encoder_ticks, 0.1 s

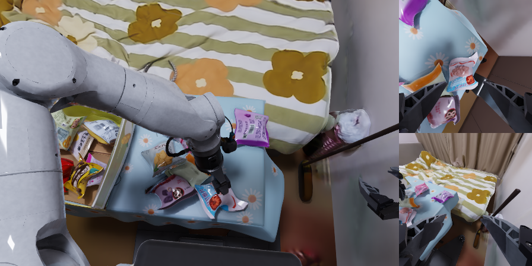R joints -131 -74 149 -122 10 27 71, 259 -399 226, 75 34 -57, 42 -91 0, 79. L joints -12 -75 46 -101 -125 41 -1, 238 -15 111, -36 -22 -91, -77 -49 42, 78. Camera 91 15 881, 35 3 -94, 9 -100 0
561,1202,3746,659,2162,2357,2861,79,1916,1193,2576,893,621,2513,2031,78

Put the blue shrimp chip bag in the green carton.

561,1202,3746,659,2162,2357,2861,79,1919,1192,2577,896,624,2513,2030,79
